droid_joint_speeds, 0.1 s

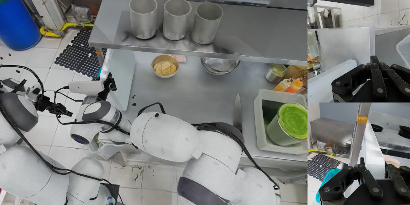R joints 69 28 -5 -97 -90 120 -70, 496 300 316, 97 0 -25, 4 -98 19, 35. L joints 64 16 -19 -126 -27 102 63, 364 489 139, -2 -75 -66, 7 66 -75, 0. Camera -33 46 1083, 48 3 -88, 10 -99 2

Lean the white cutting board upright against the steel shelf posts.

[0.00, 0.00, 0.00, 0.01, 0.01, 0.00, -0.01, 1.00, 0.00, 0.00, 0.00, 0.00, 0.00, 0.00, 0.00, 1.00]
